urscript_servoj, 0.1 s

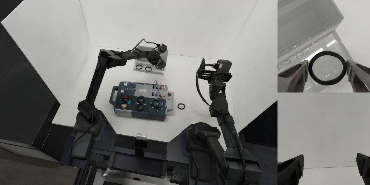R joints 1 -55 67 1 -12 1, 293 -284 373, 100 4 -3, 4 -100 -6, 67. L joints -33 36 -8 -5 33 6, 490 -34 100, 38 -30 -88, -59 -80 1, 48. Camera -340 -30 976, 55 9 -83, 16 -99 0
servoj([0.0234, -0.9530, 1.1760, 0.0234, -0.2067, 0.0242]) # right
rq_move(0) # right
servoj([-0.5808, 0.6307, -0.1423, -0.0801, 0.5722, 0.1008]) # left
rq_move(73) # left

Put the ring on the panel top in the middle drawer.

servoj([-0.5794, 0.6473, -0.1391, -0.0873, 0.5418, 0.1138]) # left
rq_move(166) # left
